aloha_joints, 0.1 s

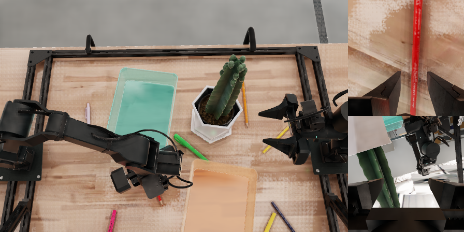R joints -11 2 1 0 -9 16, 23 -219 200, 5 100 -3, -96 6 28, 80. L joints -2 116 76 -46 -2 58, -47 88 25, 3 -5 -100, -40 91 -6, 26. Camera -269 21 980, 39 -1 -92, -2 -100 0
[-0.030, 2.030, 1.328, -0.806, -0.029, 1.012, 0.32, -0.197, 0.032, 0.019, -0.007, -0.158, 0.286, 1.00]

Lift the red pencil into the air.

[-0.030, 2.036, 1.325, -0.798, -0.028, 1.012, 0.33, -0.197, 0.032, 0.019, -0.007, -0.158, 0.286, 1.00]
